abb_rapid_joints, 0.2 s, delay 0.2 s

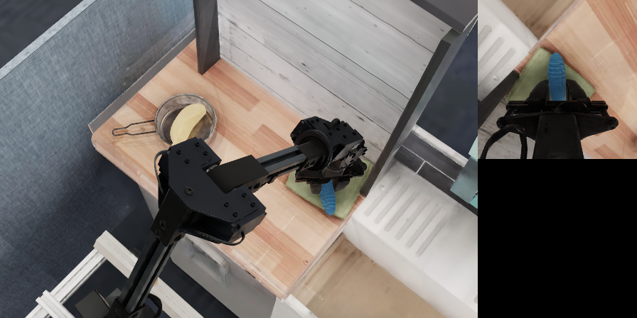R joints -5 30 9 3 52 -57, 364 -28 28, -1 1 -100, -78 63 1, 21. Camera 35 -170 885, 28 28 -92, 70 -71 0
MoveAbsJ [-4.7,30.0,8.6,3.4,52.0,-57.4], vmax, fine, tool0;
g_MoveTo 21.4;

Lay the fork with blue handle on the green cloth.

MoveAbsJ [-4.5,30.5,8.6,3.8,51.0,-58.2], vmax, fine, tool0;
g_MoveTo 0.0;
